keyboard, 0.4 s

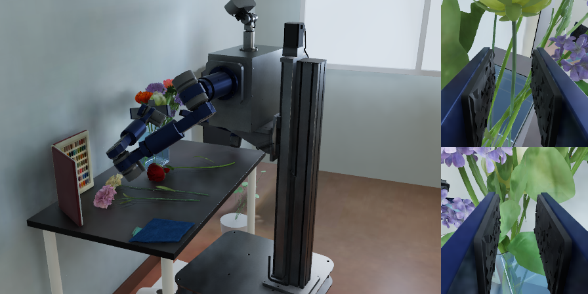R -173 629 2184, -85 -39 -37, -49 29 82, 20. L -281 593 2048, 4 32 95, 99 -10 -1, 21. Base. Camera 844, 0 34 94, 100 0 0

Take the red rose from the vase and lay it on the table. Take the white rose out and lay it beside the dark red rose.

R> a6 r4 s1
